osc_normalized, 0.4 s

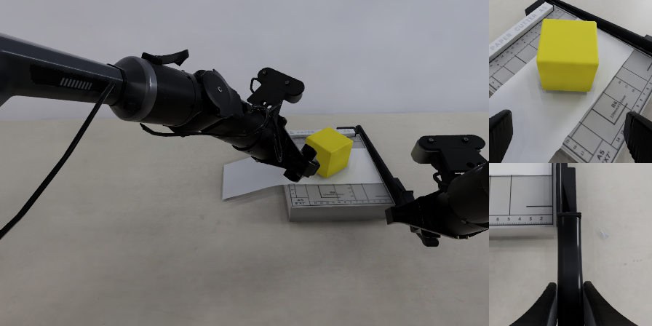R 310 -285 66, 50 1 -87, 1 -100 -1, 19. L 420 -96 120, 45 -59 -67, -80 -60 -2, 84. Camera -12 -17 454, 77 0 -63, -1 -100 -2

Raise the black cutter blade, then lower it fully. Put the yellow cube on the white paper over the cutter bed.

[-0.007, 0.000, -0.007, -0.003, 0.006, 0.003, 0.23, 0.000, 0.000, 0.000, 0.000, 0.000, 0.000, -0.68]
